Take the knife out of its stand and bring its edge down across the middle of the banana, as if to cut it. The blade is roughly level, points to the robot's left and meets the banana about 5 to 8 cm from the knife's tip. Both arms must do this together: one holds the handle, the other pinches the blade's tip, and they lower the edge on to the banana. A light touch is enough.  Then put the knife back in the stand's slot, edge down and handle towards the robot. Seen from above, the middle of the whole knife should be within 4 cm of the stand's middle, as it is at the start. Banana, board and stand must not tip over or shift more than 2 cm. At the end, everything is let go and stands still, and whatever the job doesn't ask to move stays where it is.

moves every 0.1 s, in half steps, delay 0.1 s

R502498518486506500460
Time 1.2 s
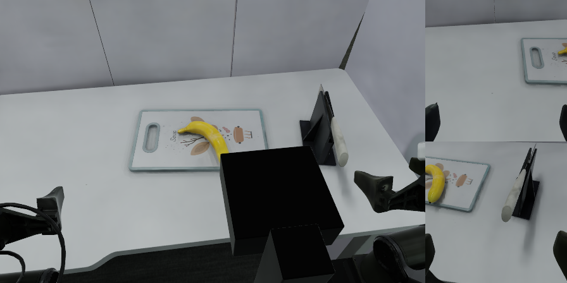C549 R573610329475553581596504527100 L430609315495551586600501505100

R502494536472512501460
R502494557464516500476
R505492567462520498495
R504498575464522496500
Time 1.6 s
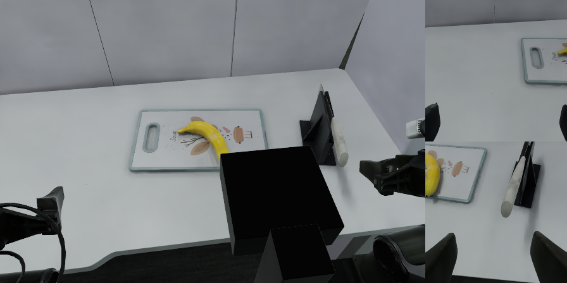C549 R572611334478567571597509521061 L430609315495551586600501505100

R503504581464522496500
R501514585464522494500
R499522586467522492500
R499516564479514494500
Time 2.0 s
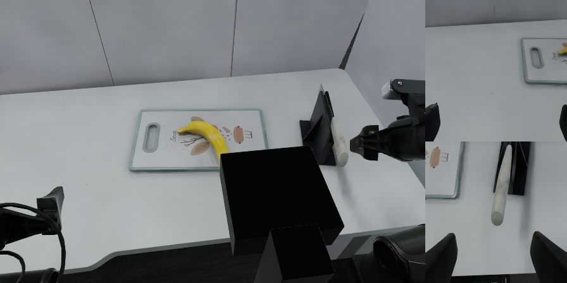C549 R573614345488582555599510507061 L430609315495551586600501505100

R498522560481512494500
R496528560481512494500
R498530560481512492500
R498528552485512492500
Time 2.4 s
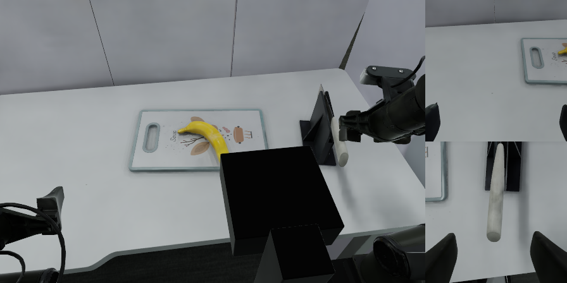C549 R572618354494590543600507498061 L430609315495551586600501505100

R497524544487508493500
R498520538490506495500
R499518532492504495500
R499514528496504496500
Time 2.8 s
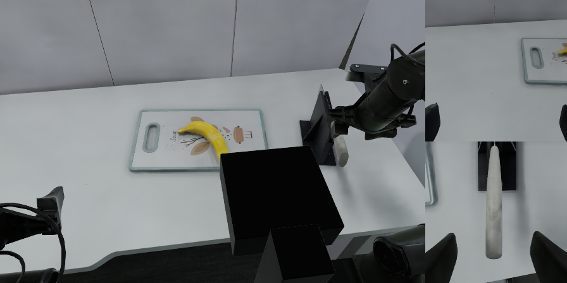C549 R572624359499594533600503492061 L430609315495551586600501505100

R499510524496504496500
R499508524
R500510522496502498500
R500510522
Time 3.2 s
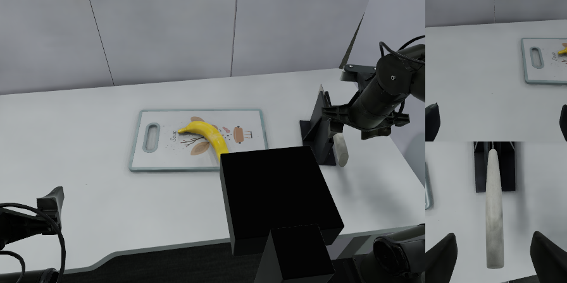C549 R571626362501595530599502490061 L430609315495551586600501505100

R500506520498502498500
R500502516
R500500514
R501498510
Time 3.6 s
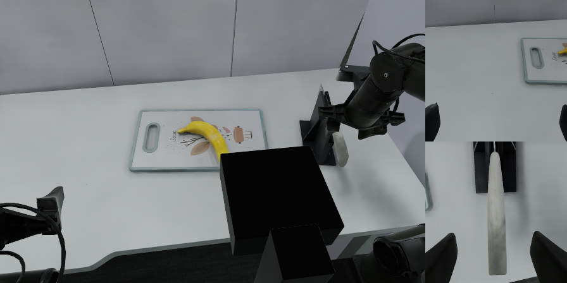C549 R571627363502596528599501490061 L430609315495551586600501505100

R501498510
R501498510
R503498510
R501498508
R501498506
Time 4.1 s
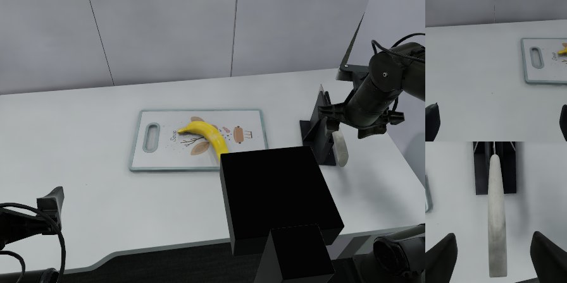C549 R571627364502596528599501489061 L430609315495551586600501505100

hold
hold
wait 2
R501522506
R503540512
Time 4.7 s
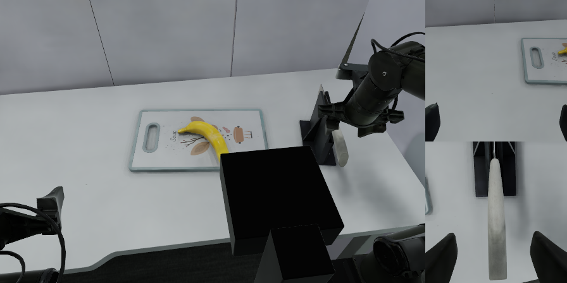C549 R571627365502596529599501489061 L430609315495551586600501505100

R505550513
R505546507
R506538503
R506534503
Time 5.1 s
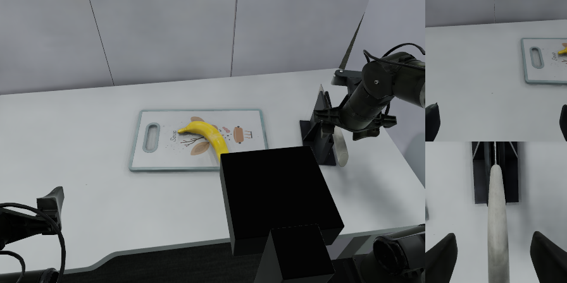C549 R571633367502596529599501489061 L430609315495551586600501505100

R504530500
R504528498
R504522496
R505516494
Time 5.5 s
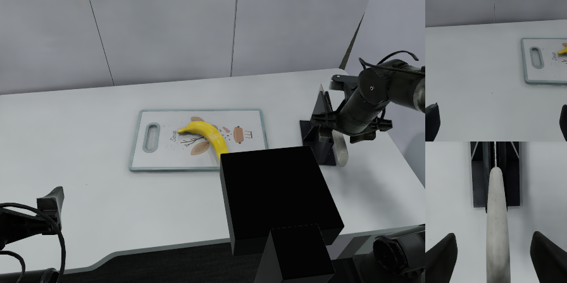C549 R571637369502595530599501490061 L430609315495551586600501505100

R505510494
R503508492496500498460
R503508492496500498460
R503506492498500500460
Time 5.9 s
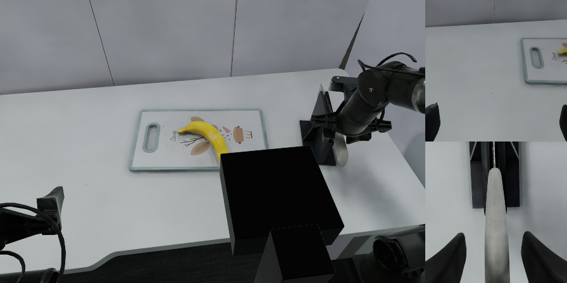C549 R572638369502595530599501490036 L430609315495551586600501505100

R501504494498500500474
R500502496498500500483
R500502496498500500483
R500502496498500500483
R500500496
R500496496
R500490496
R500486496
R500486498
R500486498
